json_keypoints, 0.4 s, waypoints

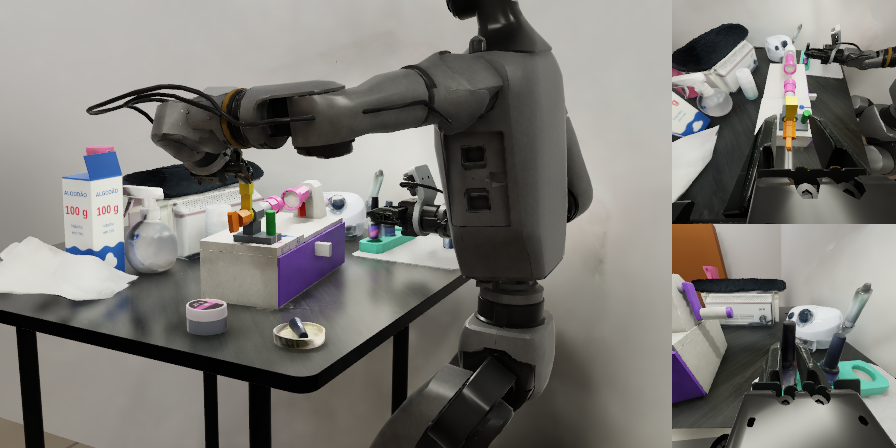R 277 -231 71, 99 -12 -4, -12 -99 0, 16. L 295 161 185, 18 -87 -46, -98 -20 0, 33. Camera -322 1008 340, 47 -86 -21, -88 -48 1
{"right": {"points": [157.6, -216.0, 75.9, 278.7, -213.1, 70.9, 274.3, -248.4, 70.8]}, "left": {"points": [273.5, 265.7, 240.1, 268.8, 156.0, 184.8, 321.0, 166.6, 185.0]}}

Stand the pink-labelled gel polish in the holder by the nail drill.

{"right": {"points": [157.8, -216.8, 69.6, 278.0, -220.4, 63.6, 275.8, -240.2, 63.6]}, "left": {"points": [274.0, 266.5, 240.3, 269.1, 156.8, 184.9, 321.8, 167.5, 185.1]}}
